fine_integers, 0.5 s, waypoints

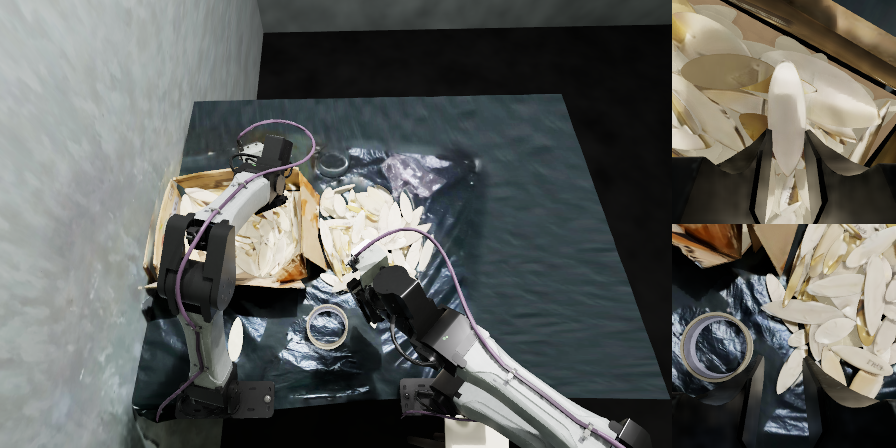R 192 -57 140, 63 49 -61, 62 -79 0, 32. L 448 175 53, 45 32 -83, 45 -89 -10, 26. Camera -48 -10 918, 45 1 -89, -1 -100 -1
19229,-5728,13973,-24384,-8454,-12093,3154,44797,17496,5321,-27406,-6162,-7835,2550

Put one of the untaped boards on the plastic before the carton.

19219,-5717,13973,-24374,-8403,-12172,3236,43732,17401,8051,-27380,-6135,-7780,0
